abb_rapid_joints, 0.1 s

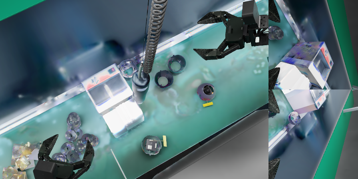R joints 17 -20 -21 -106 0 15 67, 392 -284 196, 55 67 -50, 76 -65 -3, 95. L joints 43 21 8 -123 2 14 -33, 302 194 142, 65 -53 -54, -63 -78 1, 95. Camera 168 50 948, 20 -11 -97, -48 -88 0
T_ROB_R: MoveAbsJ [17.1,-20.1,-20.7,-106.1,0.1,15.1,67.0], vmax, fine, tool0;
T_ROB_R: g_MoveTo 94.6;
T_ROB_L: MoveAbsJ [42.6,20.7,8.1,-123.2,2.4,13.9,-33.3], vmax, fine, tool0;
T_ROB_L: g_MoveTo 94.6;

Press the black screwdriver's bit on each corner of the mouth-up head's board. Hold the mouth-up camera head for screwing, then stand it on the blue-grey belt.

T_ROB_R: MoveAbsJ [18.8,-20.3,-19.3,-107.0,-0.3,12.5,68.3], vmax, fine, tool0;
T_ROB_L: MoveAbsJ [45.4,21.1,5.9,-121.7,0.7,8.8,-33.6], vmax, fine, tool0;
